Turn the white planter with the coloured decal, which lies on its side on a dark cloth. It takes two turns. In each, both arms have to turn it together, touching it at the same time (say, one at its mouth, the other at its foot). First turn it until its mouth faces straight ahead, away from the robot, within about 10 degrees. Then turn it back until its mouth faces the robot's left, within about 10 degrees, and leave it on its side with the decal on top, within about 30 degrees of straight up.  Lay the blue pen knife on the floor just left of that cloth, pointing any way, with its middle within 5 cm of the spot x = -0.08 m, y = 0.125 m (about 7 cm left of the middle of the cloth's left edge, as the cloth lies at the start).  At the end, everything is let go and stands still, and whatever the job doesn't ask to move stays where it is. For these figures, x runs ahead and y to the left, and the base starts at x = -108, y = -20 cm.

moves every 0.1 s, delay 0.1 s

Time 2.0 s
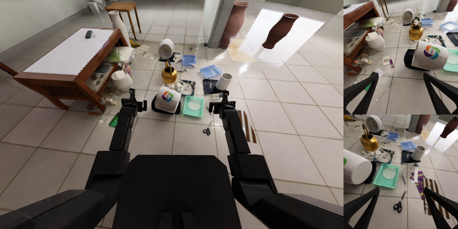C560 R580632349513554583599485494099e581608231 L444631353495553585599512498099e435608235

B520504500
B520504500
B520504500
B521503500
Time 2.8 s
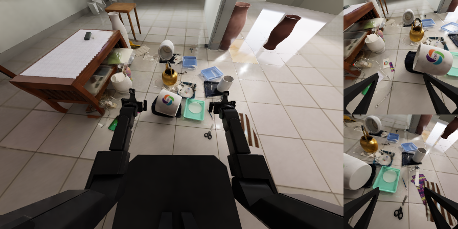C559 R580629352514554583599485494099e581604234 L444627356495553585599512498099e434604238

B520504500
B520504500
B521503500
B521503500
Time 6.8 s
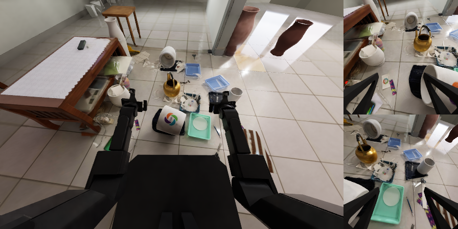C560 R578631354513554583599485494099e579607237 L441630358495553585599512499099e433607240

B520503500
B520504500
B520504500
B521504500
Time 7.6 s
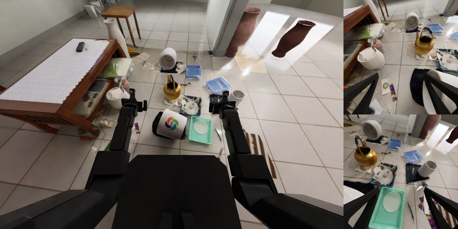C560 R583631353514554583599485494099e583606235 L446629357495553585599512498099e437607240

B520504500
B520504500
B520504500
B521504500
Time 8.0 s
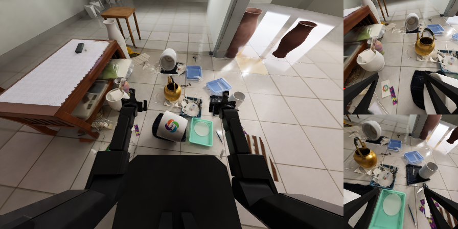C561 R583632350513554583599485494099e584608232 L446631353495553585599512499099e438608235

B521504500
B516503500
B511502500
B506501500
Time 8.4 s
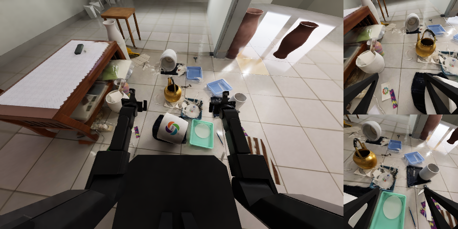C560 R578629350513554583599485495099e580605232 L441628353494553585599512499099e434605234

hold
hold
hold
hold
R507507494496499501460 L503500493499501497460
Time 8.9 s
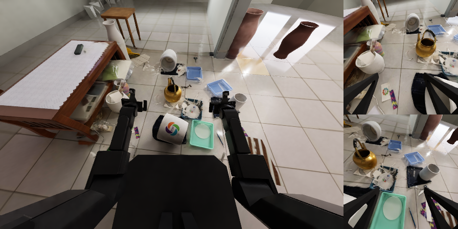C560 R582631348514554583599485493099e583607231 L445630353495553585599512498099e436607234

R513515488491497502460 L506500486499502494460
R524521482487496502460 L511499475499503489460
R535525478486497502472 L511501466497504486468
R531523481488499501487 L507499471498503490484
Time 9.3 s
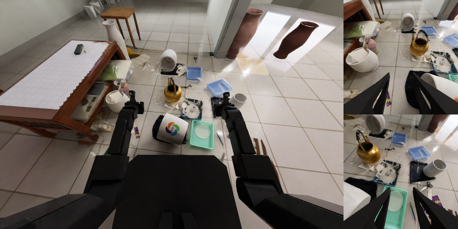C560 R585637344505566575599490503040e588605230 L451631345508556583600497492038e436607229

R528525480487498501500 L508498473499503490500
R524527480486496503500 L514497471498503486500
R528524482488498501500 L510500472498502489500
R531524481487499501500 L512502473498503489500
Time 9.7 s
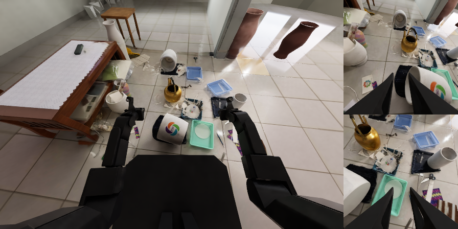C560 R593646337499577563599494509036e595602229 L455632334521557580598482488032e436607219

R526526480486497503500 L518501472498504486500
R527523484488498502500 L514502474498503489500
R530522485488498501500 L516505474498503488500
R526521487487497503500 L521504474498503485500
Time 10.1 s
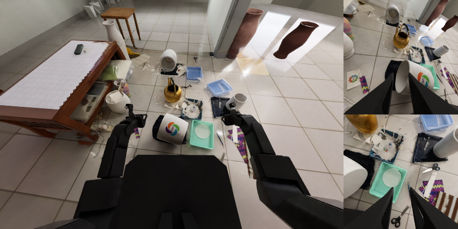C560 R598656329491587548599501516036e602599229 L462633325536554576592465482032e436607210

R525520488488498502500 L518505476497502488500
R526523487488498501500 L520508477497503488500
R522527484486497503500 L524506478498504486500
R520524486487497502500 L520510480497503488500
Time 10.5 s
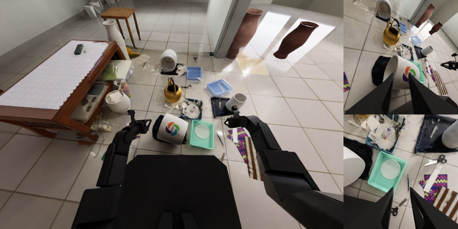C560 R605664324485593533598509520036e607595234 L470633316549548573583449478032e437606204

R522526486487498502500 L524518478495503487500
R520529485486497503500 L528519479495504485500
R519527487487498502500 L526519481495503488500
R519529487486498502500 L530522483494504488500
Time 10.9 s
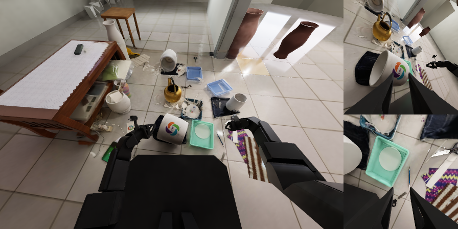C560 R610674320479596517596517522036e610590246 L477638310560542568572435476032e439605201

R517534487484496502500 L534521485495505484500
R516524488485498501500 L531514487495504487500
R511519488489500501500 L517515492496502494500
R506516487493502500500e496487533 L520513496498502492500
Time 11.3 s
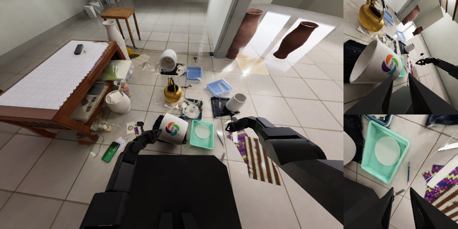C560 R614681320477597505594521525036e611583261 L485643305568536564561425477032e441606201

R502519488497500500500e496499518 L516512498499502493500
R496515490495502502500e497505510 L512514498497501497500
R492513500 L517510499499502493500
R493514501 L517507499500502493500
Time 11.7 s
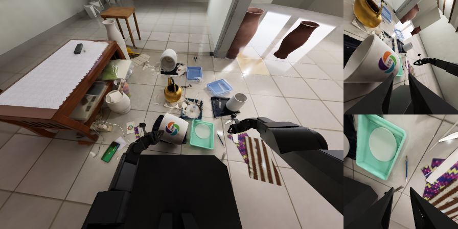C560 R614683319478598501595521524036e607579272 L486644306572531562555420477032e439607204

R493516501 L513510500498502496500
R493514501 L513509501499502495500
R493514501 L512505502501501496500
R493514501 L510505502
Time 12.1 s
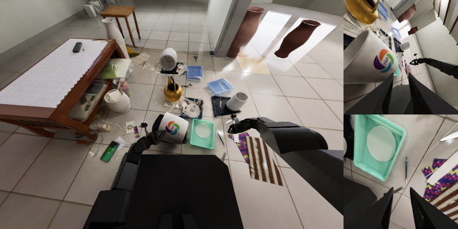C560 R618683316478598501595521524036e611579269 L493643303575529560551417477032e443607202

R493513501 L507503501
R493512501 L512504500500502495500
R493512502e496508506 L512502500500501495500
R494513501e497508506 L510504500
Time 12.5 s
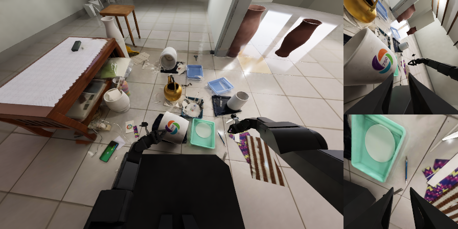C560 R613685314477597502595522523036e606580267 L489643302576527559548415477032e439608201

R495511500 L508502500
R496510501 L507498501e498510500
R496510501 L506498501e498510499
R496510501 L506497499
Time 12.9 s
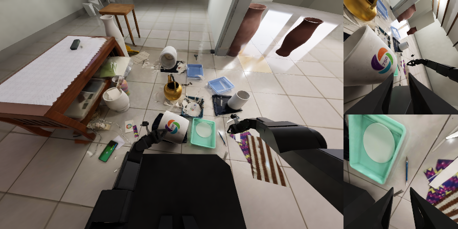C560 R618684316478597500595522522036e611579270 L496640306577526559547415477032e444608204

R496510502e498509503 L502499499
R497511500e499508504 L501500498
R497512498 L500501498
R497511501
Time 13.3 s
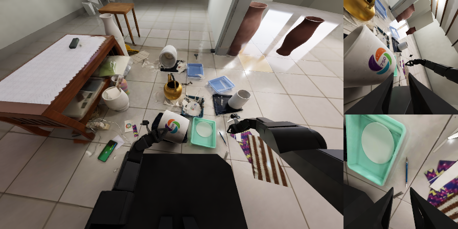C560 R612685315477597502595522523036e606580268 L491638302576526560547415477032e440609199

R497511501
R497512501
R497511501
R497511501
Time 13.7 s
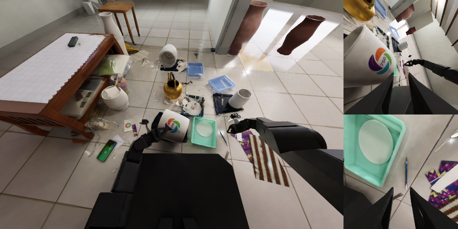C560 R615681316477597502595522523036e609576270 L494631304576526559547415477032e442604201

R497512501
R497511501
R497511501 Le496510499
R499511500 Le496510499
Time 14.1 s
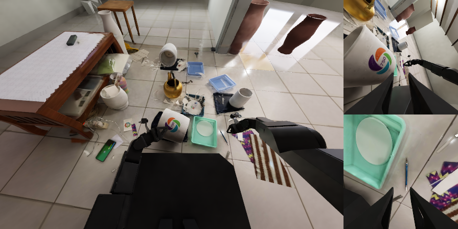C559 R616684317477597501594522524036e611579271 L495631304575526560547415478032e445607200

R500510500 L501500499
R500510502
R500511499 L498501500
R500512499
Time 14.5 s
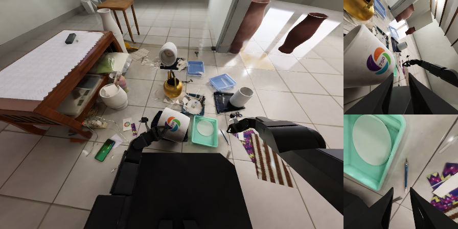C560 R612683317477597500594522526036e607578271 L492626303576525560547415477032e442606198

R500511499
R500511499
R500513499
R500512499
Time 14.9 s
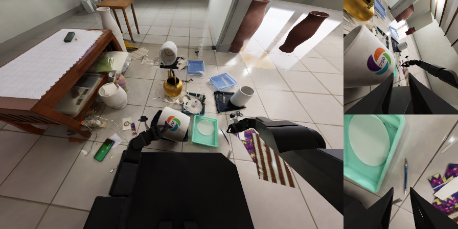C560 R613684314477597500594522525036e607579268 L493625301576526559547415477032e442607196

R500512498
R500513498
R500511499
R500510501
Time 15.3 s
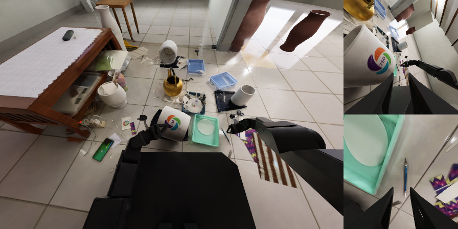C560 R614684315477597500594522525036e609579269 L495621302576526559547415477032e443606197

R500511501
R500510501
R500510501 Le497511501
R500509500 Le496508501
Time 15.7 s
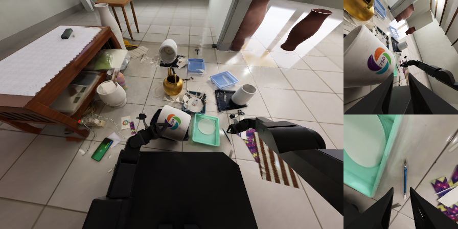C560 R614684317477597500594522526036e610579270 L495619303575526561547414478032e445607197

R501508501e499504506
R502507497
R502506501503500496500
R502506501509499493500
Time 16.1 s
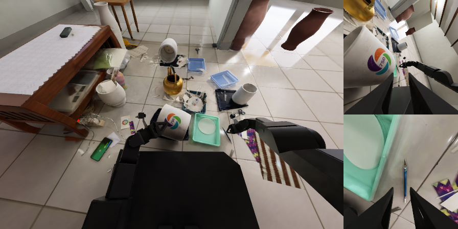C560 R615685317479598500595521524036e610582266 L495617303575525561547415477032e445606197

R500505502515498492500
R504499504514499491500
R503494513515499492500
R504494513516499492500
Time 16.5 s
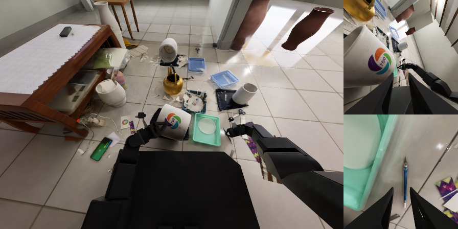C560 R613684315488598519596507526036e607588248 L493614303576526559547415477032e441603198

R503501503508499495500
R501507497
R501507503
R500508505
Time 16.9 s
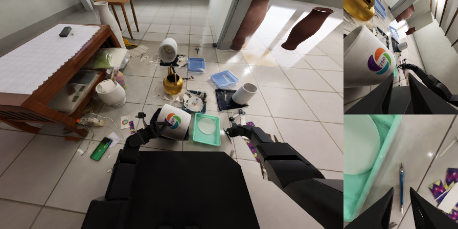C560 R614685316493596526597500526036e607589245 L493613303576526559547415477032e441603198

R499507504
R499506500
R500504499
R501502500
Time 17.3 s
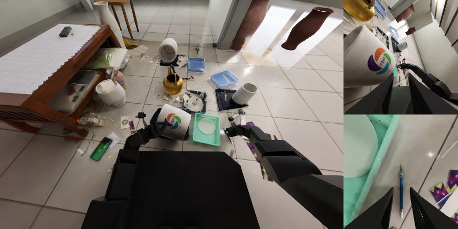C560 R613686317492596526597501525036e607589247 L493613303576526559547415477032e441603198

hold
hold
hold
hold
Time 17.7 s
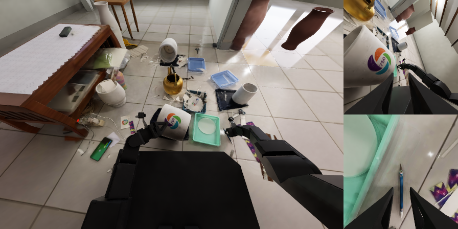C560 R614686317493596526597500526036e607589248 L493613303576526559547415477032e441603198

hold
hold
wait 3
R499502500
R498504500
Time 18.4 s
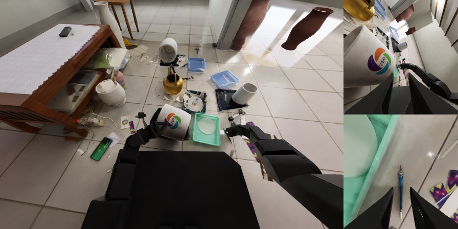C560 R614687317493596526597500526036e606589248 L493613303576526559547415477032e441603198

R499505498
R500504497
R502504496
R502504496
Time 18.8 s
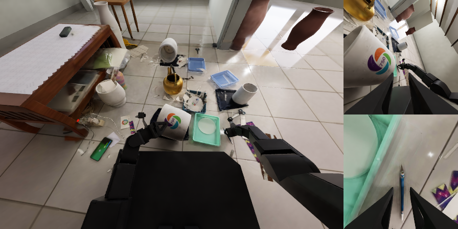C560 R613688317493596526596500526036e606589249 L493613303576526559547415477032e441603198

R502504495
R502503497
R502503497
R502504496
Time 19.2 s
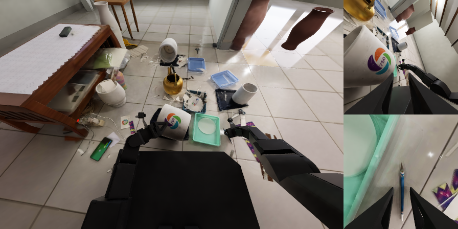C560 R613689316493596526596500526036e606588249 L493613303576526559547415477032e441603198

R502504496
R502504496
R502503497
R502503497
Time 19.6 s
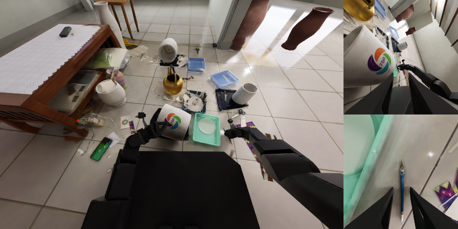C560 R614690314493596526596500526036e606588249 L493613303576526559547415477032e441603198

R501503497
R501503497
R501504496
R501505495
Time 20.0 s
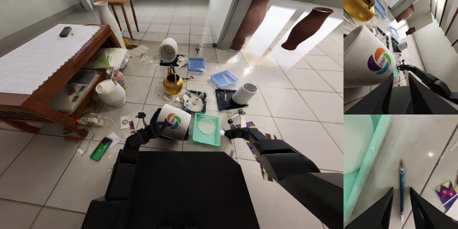C560 R614691314493596526596500526036e606588250 L493613303576526559547415477032e441603198

R501504496
R500500500
R500500500500500500500
hold
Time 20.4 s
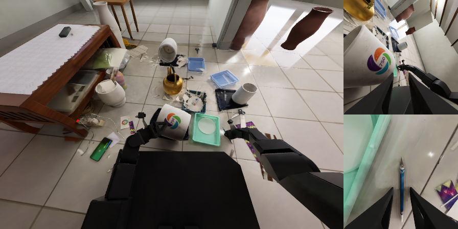C559 R609692315492596526596501526036e601589251 L488614304577526559547415477032e436604200

hold
R501501499501500500487
R501502498501500500487
R501503497499500500470
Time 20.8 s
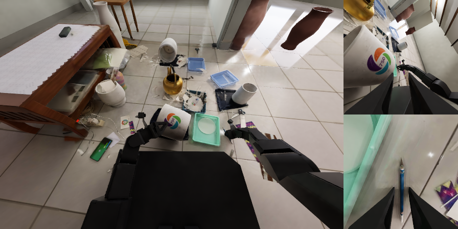C559 R609692315492596527596501526022e601589251 L488614304577526559547415477032e436604200

R501502497499500500479
R501502497499500500491
R501502498500500500494
R501502498500500500494
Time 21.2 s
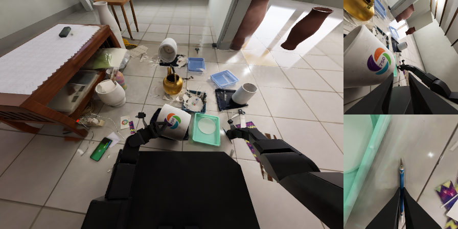C559 R609692315492596527596501526007e601589251 L488614304577526559547415477032e436604200

R501502497499500500494
R502502497
R502502497
R502502497
R502502497
R502502497
R502502497
R501502497
R502502497
R501491498
R501481497
R500468500503501501494 L500501499
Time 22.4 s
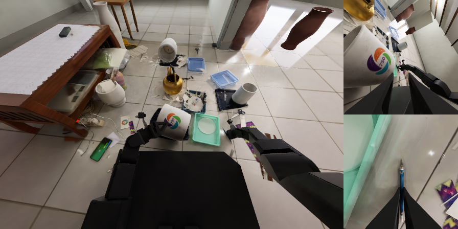C559 R606690313492597523596502527007e601590247 L488614304576526559547415477032e436604199

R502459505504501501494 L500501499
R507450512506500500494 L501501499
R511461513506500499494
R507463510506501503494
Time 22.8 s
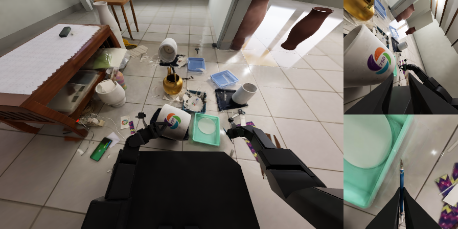C559 R604678314490596525596503528000e602592236 L489615304577526559547415477032e436604199

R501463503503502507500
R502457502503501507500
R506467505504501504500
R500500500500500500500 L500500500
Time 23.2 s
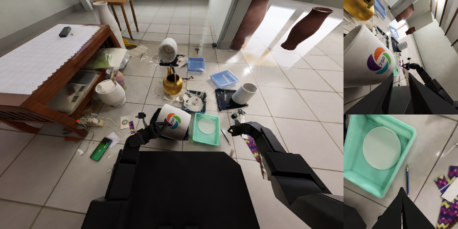C559 R600667315480595526596513526000e603592231 L489614304577526559546415477032e436604199

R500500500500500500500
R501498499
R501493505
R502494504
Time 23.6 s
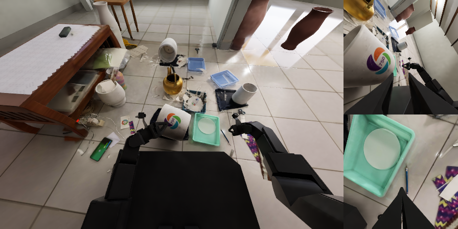C559 R601668314480595524596513526000e603592231 L489614304577526559546415477032e436604199

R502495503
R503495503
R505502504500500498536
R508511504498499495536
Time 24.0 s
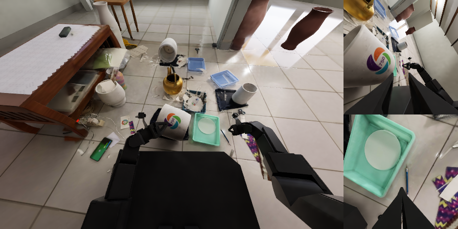C559 R600667314480595525596513526007e603592232 L489614304577526559546415477032e436604199

R509523504496497491529
R506530502494497490509
R500524498494498495500
R495522497496499497500
